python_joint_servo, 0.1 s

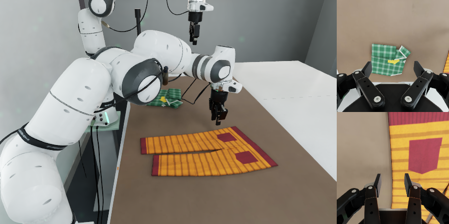R joints 30 42 10 -72 -8 112 31, 586 46 59, -1 -1 -100, 18 -98 0, 45. L joints -1 -5 -2 -95 -1 89 0, 526 411 342, -4 -1 -100, 1 -100 1, 88. Camera 297 -800 595, 7 87 -49, 100 -8 0
right.servo_j([0.521, 0.725, 0.168, -1.252, -0.132, 1.954, 0.536])
right.gripper.move(0.045)
left.servo_j([-0.021, -0.083, -0.034, -1.654, -0.014, 1.551, 0.001])
left.gripper.move(0.088)

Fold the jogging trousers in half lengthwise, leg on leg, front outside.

right.servo_j([0.520, 0.723, 0.170, -1.292, -0.136, 1.992, 0.528])
